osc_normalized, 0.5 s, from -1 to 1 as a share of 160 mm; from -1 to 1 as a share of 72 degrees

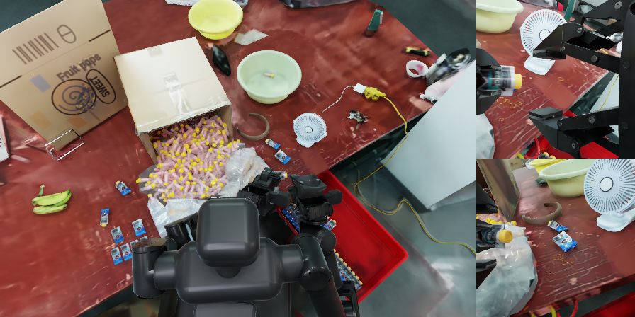R 341 -255 197, 76 23 -61, -63 2 -78, 48. L 384 -204 166, 61 -61 -51, -63 1 -78, 20. Camera -114 -24 1282, 47 -1 -88, -4 -100 -1

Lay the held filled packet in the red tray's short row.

[0.267, 0.083, -0.224, -0.001, 0.003, 0.000, 0.86, -0.001, 0.000, 0.002, 0.000, 0.000, 0.000, 0.85]
